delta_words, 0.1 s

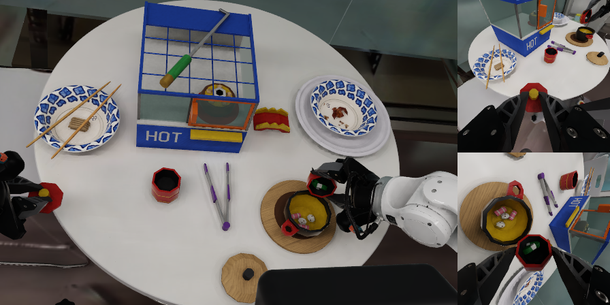R 335 749 421, -48 73 48, -63 -67 39, 55. L -183 731 341, 50 72 48, 69 1 -72, 16. Camera 856, 16 83 53, 98 -19 0

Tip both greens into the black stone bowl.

R left 3 down 3 near 10 tipaway 8 ccw 1 tipright 2 close 40 L right 0 close 16
